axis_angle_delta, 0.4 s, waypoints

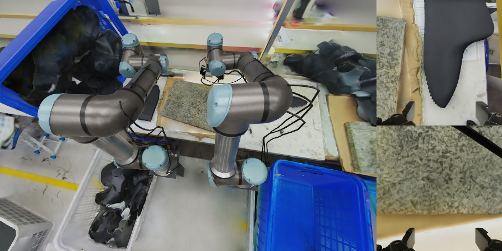R 556 6 89, 0 0 -100, 20 98 0, 88. L 480 394 134, 0 0 -100, 9 100 0, 88. Camera -93 -3 981, 33 12 -94, 14 -99 -8

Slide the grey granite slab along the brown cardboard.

right position: 3.0 9.1 -2.8; rotation: 0.08 0.09 -0.99 0.5
left position: 0.0 0.0 0.3; rotation: -0.07 1.00 0.00 0.1
